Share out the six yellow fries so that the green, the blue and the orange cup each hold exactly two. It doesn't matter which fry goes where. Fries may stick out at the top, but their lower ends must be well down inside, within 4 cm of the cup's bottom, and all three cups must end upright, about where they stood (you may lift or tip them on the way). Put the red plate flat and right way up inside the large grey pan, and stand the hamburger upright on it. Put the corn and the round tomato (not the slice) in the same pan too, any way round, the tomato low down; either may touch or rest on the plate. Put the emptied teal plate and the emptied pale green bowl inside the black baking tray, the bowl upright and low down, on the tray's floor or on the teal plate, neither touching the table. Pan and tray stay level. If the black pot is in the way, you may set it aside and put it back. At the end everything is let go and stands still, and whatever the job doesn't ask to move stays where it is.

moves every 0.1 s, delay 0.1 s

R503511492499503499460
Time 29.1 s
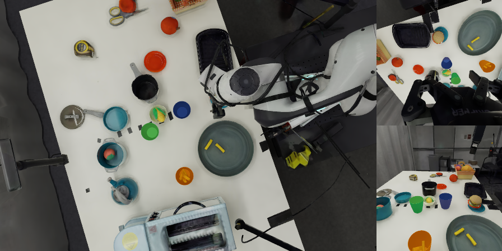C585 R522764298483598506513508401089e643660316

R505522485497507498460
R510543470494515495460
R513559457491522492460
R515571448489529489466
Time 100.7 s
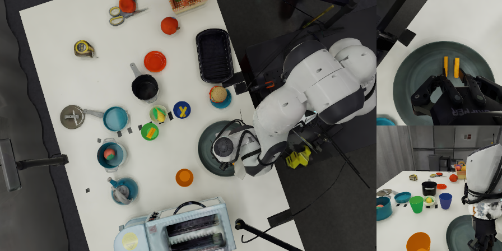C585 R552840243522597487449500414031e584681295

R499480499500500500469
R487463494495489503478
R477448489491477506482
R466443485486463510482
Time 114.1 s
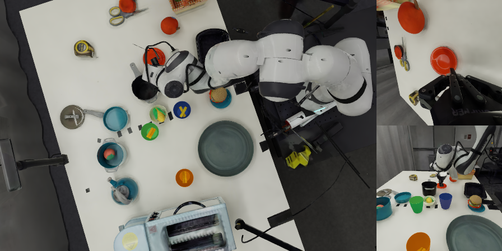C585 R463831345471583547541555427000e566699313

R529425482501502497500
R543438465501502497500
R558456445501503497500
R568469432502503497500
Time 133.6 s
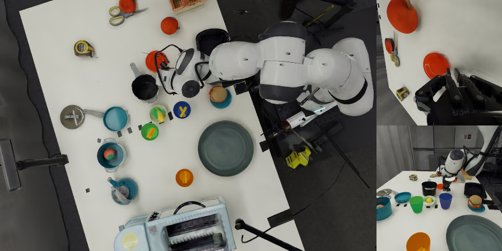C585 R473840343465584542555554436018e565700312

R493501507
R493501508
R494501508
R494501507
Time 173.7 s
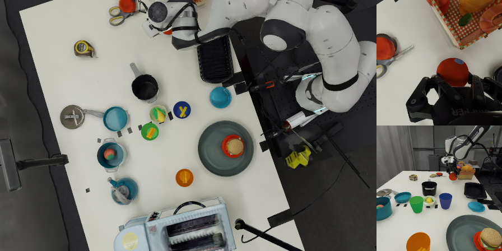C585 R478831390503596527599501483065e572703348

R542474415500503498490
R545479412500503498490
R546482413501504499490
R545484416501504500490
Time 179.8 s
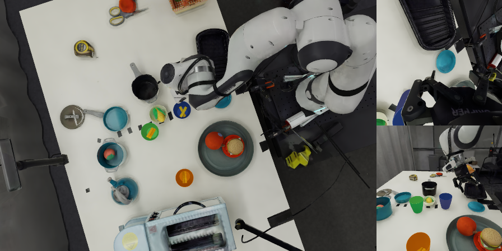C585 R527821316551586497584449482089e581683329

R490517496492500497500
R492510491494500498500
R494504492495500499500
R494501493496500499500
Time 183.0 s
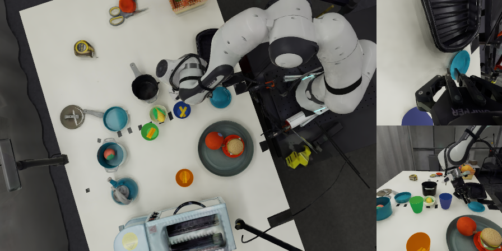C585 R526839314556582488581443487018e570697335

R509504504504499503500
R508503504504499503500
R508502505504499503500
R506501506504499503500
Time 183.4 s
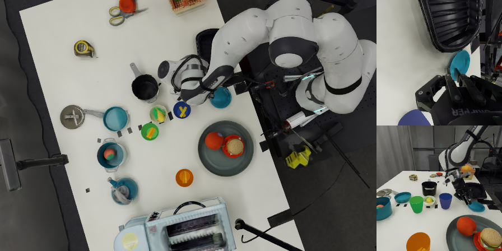C585 R528840313556582488581443487018e570697335

R504500506504499503500
R504500506504499503500
R504500506504499503500
R504500506504499503500
R504500506504500503500
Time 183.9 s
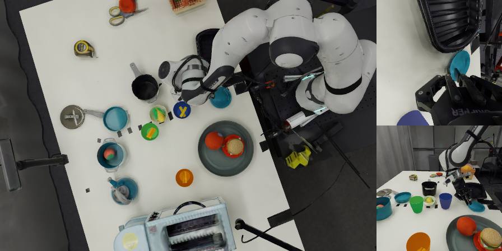C585 R528841313555583489582444487018e571696335

R503500504503500502500
R502500503
R501499502
hold
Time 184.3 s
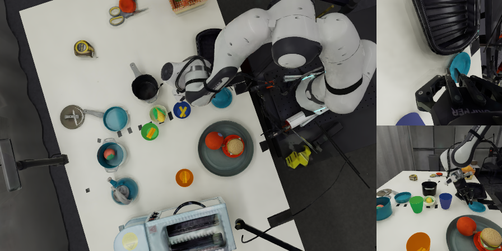C585 R530841314554584491583445486018e572695334

hold
hold
hold
hold
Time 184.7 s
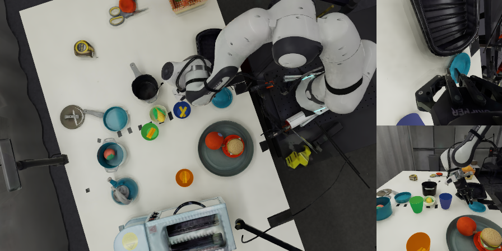C585 R529840315554584491583446486018e572695334

R499500499
R499500498
R499500498
R499500498
R499500499
R499500499
R499500498
R499500499
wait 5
R500500499499500500482
R500500499499500500482
R500500499499500500484
R500500499500500500494
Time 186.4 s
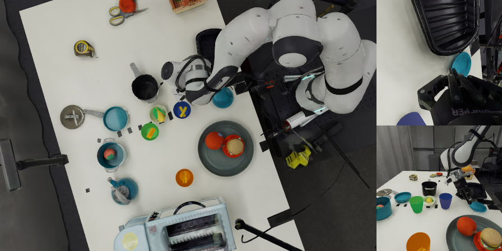C585 R529840315553584491583446486006e572695335

R500490499500500499495
R500481499500500499495
R501458500500500499495
R502437500
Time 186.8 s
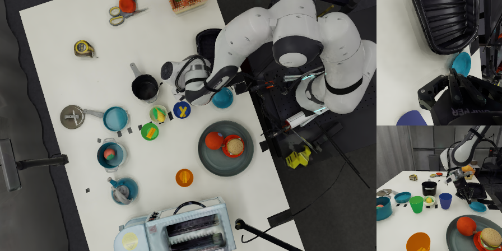C585 R529838314554584491583445486005e574692334

R502421505500506500495
R503414510499510500495
R504426532499516500495
R505440552498520499495
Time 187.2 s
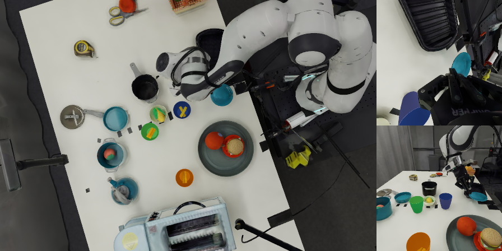C585 R526816317553584486581445479005e581684334

R504463571497524498495
R501479581496527496495
R497499581496526495495
R492513576495524494495
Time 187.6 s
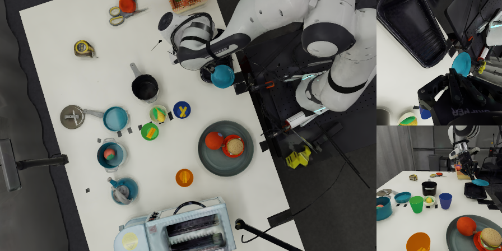C585 R527806341549583473572444459005e587681340

R490536553495519495495
R489553534495515495495
R490560513496509496495
R490560502498505497495
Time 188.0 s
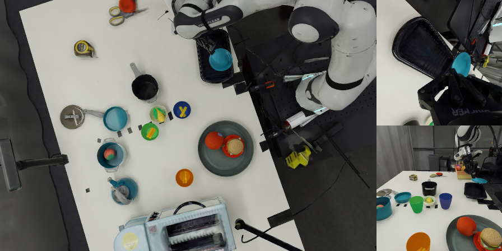C585 R526817357547579462562439451005e584689350

R489549498499503499495
R490538499
R491528501e484518497
R492522503503501500495e486514495
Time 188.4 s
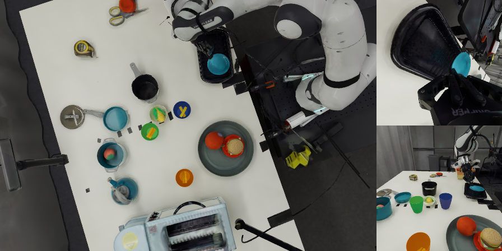C585 R525830355547578458560437451005e579698354

R493515502503501500495
R494510501
R495506501
R495504501
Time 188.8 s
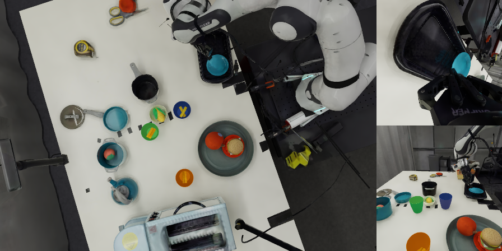C585 R525833356547578459561437451005e577700354

R495504501
R495504501
R496504500
R497503500
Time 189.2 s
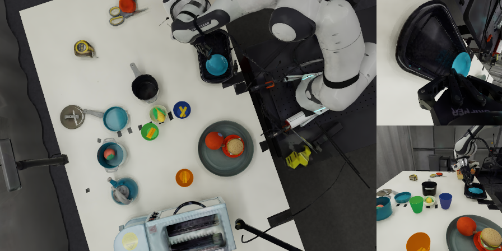C585 R524833356547579460560438450005e577700353

R499502500
hold
hold
hold
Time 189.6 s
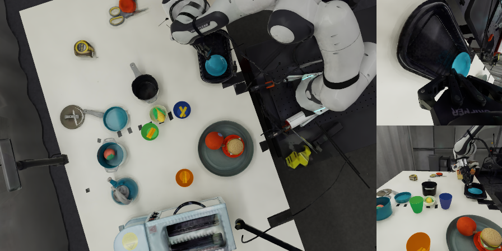C585 R523834356547579460560438449005e576701353

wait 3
R500500499500500500515
R500500499500500500515
R500499500500500500515
R500499500500500500506
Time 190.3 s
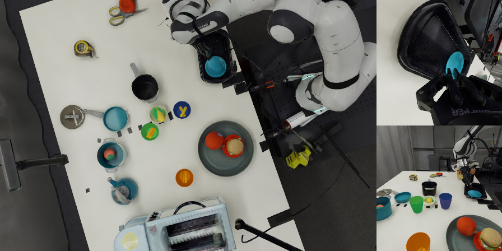C585 R523834356547579460560438449020e576701353

R494492505
R488485510
R482480500503504500500
R479477488505508499500
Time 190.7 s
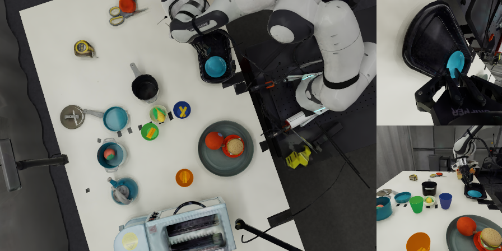C585 R520832358545580461561440447020e576700352

R470478463512522499500
R461477444519534500500
R456479433523545501500
R459479429524552502500
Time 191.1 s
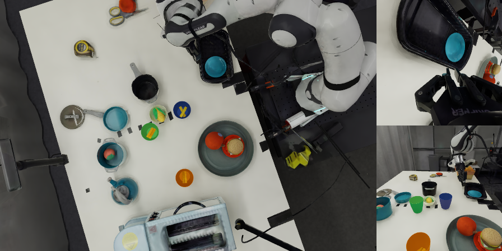C585 R506828345532586460541450424020e576696346

R464479431522557503500
R468481435519560503500
R469482437514562504500
R468484438510563505500
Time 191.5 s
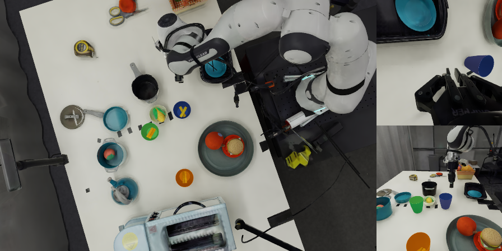C585 R489824323504594466489467406020e577688333

R470487442505555506500
R472489446503547505500
R481495462501532503500
R489500477501520502500
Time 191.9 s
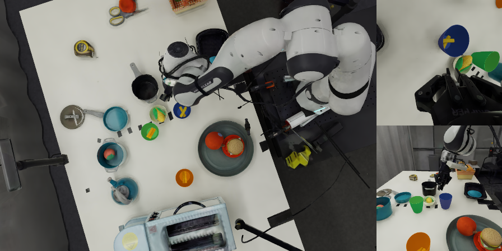C585 R479822305484595472449468420020e577685323

R497502492501510501500
R501503502501505500500
R504504505
R504503504
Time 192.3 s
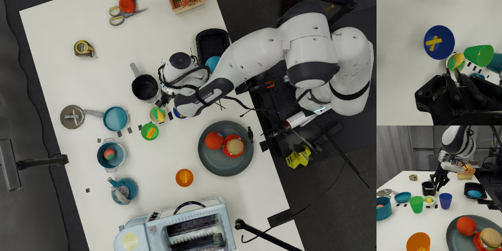C585 R476821301479594474440467427020e577685319

R504502501
R504502500
R504501499
R504501499
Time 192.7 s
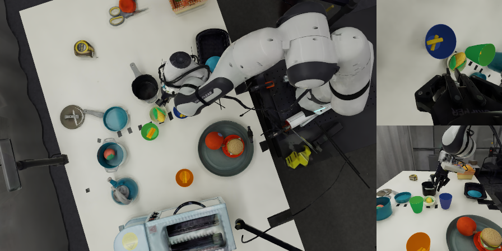C585 R476822302479594475439467428020e577685319

R503500499
hold
hold
R501498501
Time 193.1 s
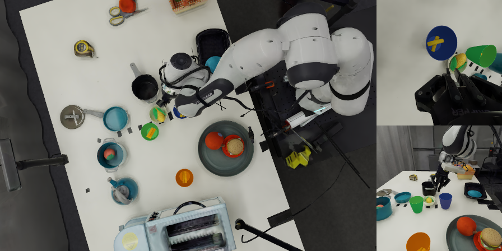C585 R477823301479595475440467427020e577685319

R500498501
R501498501
R501498500
R501498500
R501498500
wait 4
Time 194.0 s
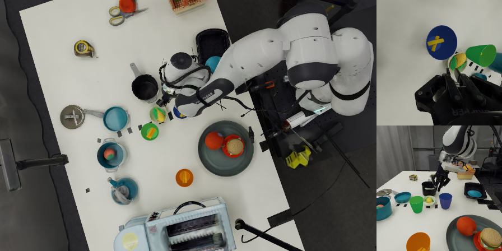C585 R477822301479595475440468427020e577685318

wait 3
R496513496500500500495
R493526492500500500495
R491536489
R487543488
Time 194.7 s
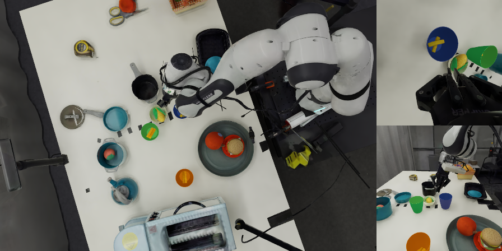C585 R478825300480595475440468427015e575687318

R484540489
R482534491
R483523494
R485515496
